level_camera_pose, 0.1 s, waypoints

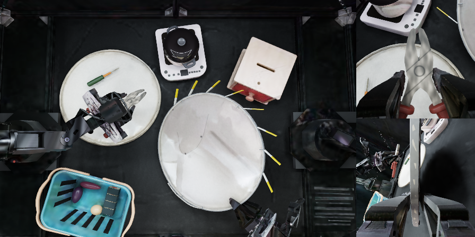R 165 715 -162, -66 29 69, 54 82 18, 10. L -134 718 109, 58 62 53, 55 19 -81, 32. Camera 857, 1 100 9, 100 -1 0
R541679209434529569554582518010 L467680277558562553555519419032

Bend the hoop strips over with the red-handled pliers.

R542680205433530567546589506000 L460690284552572546561507421000
